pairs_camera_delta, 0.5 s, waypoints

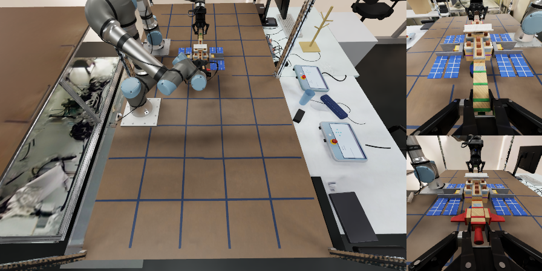R -19 -409 1122, 1 -50 87, 100 -2 -2, 31. L -20 -750 1323, 1 97 26, -100 1 2, 32. Camera 991, -1 -49 -87

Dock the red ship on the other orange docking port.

R: position x=+0 y=-4 z=+1 rotation rx=+0.0 ry=+0.1 rz=+0.0 grip=-31 | L: position x=+0 y=+0 z=+0 grip=-32
